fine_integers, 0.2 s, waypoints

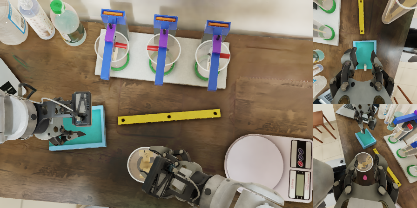R 240 16 167, 28 83 -48, 95 -31 3, 46. L 305 188 106, 13 -54 -83, -98 -20 -2, 38. Camera 227 -1 1007, 16 2 -99, 14 -99 0
24016,1619,16726,-18420,-13697,-11205,4638,30498,18798,10600,20921,-17283,6519,3759

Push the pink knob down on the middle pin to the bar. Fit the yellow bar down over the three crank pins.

22761,-258,15475,-18678,-13062,-11563,4542,30706,16622,10836,20873,-17378,6477,4000
